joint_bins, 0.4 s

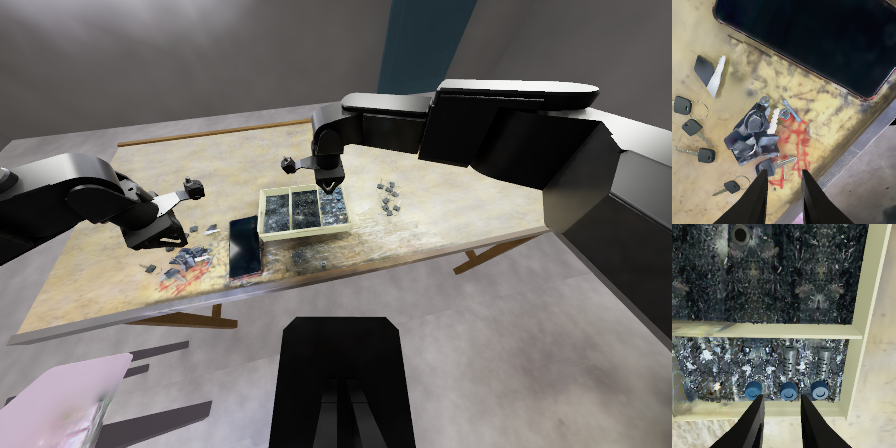R joints -75 6 92 -68 -71 36 77, 566 48 84, -1 2 -100, 99 16 -1, 22. L joints 19 -75 -33 118 70 -12 -85, 393 359 119, 0 0 -100, -74 -68 0, 20. Torso joints 20. Base. Camera 220 27 478, 51 0 -86, 0 -100 0

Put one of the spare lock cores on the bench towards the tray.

125 125 140 133 127 120 118 59 128 128 128 128 128 128 128 54 128 128 128 128
